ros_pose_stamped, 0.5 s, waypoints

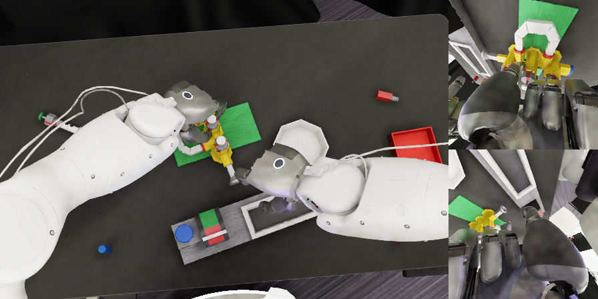R 361 -68 127, -8 15 -99, -88 -48 0, 42, tips -51 -72 201, -49 -122 199, -28 -76 99, -8 -78 92, 10 -84 81. L 520 8 72, -7 -15 -99, 90 -44 1, 29, tips -43 81 199, -43 122 200, -19 77 101, 2 79 94, 19 86 84. Camera 241 7 956, 25 -2 -97, -10 -100 0
right_pose: {position: {x: 0.3607, y: -0.0679, z: 0.1271}, orientation: {x: -0.857, y: 0.507, z: 0.075, w: 0.043}}
right_gripper: {position: 0.0418}
right_thumb: {thumb_x: -0.0514, thumb_y: -0.0724, thumb_z: 0.2008}
right_index: {index_x: -0.0489, index_y: -0.1223, index_z: 0.1988}
right_middle: {middle_x: -0.0278, middle_y: -0.0762, middle_z: 0.0992}
right_ring: {ring_x: -0.0078, ring_y: -0.0780, ring_z: 0.0923}
right_little: {little_x: 0.0102, little_y: -0.0841, little_z: 0.0813}
left_pose: {position: {x: 0.5204, y: 0.0078, z: 0.0721}, orientation: {x: 0.847, y: 0.525, z: -0.070, w: 0.047}}
left_gripper: {position: 0.0294}
left_thumb: {thumb_x: -0.0434, thumb_y: 0.0812, thumb_z: 0.1986}
left_index: {index_x: -0.0433, index_y: 0.1217, index_z: 0.2002}
left_middle: {middle_x: -0.0186, middle_y: 0.0775, middle_z: 0.1011}
left_ring: {ring_x: 0.0015, ring_y: 0.0794, ring_z: 0.0944}
left_little: {little_x: 0.0195, little_y: 0.0858, little_z: 0.0836}

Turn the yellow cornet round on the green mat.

right_pose: {position: {x: 0.3608, y: -0.0677, z: 0.1270}, orientation: {x: -0.857, y: 0.508, z: 0.075, w: 0.043}}
right_gripper: {position: 0.0443}
right_thumb: {thumb_x: -0.0513, thumb_y: -0.0727, thumb_z: 0.2008}
right_index: {index_x: -0.0488, index_y: -0.1221, index_z: 0.1987}
left_pose: {position: {x: 0.5220, y: 0.0045, z: 0.0739}, orientation: {x: 0.743, y: 0.663, z: -0.062, w: 0.062}}
left_gripper: {position: 0.0000}
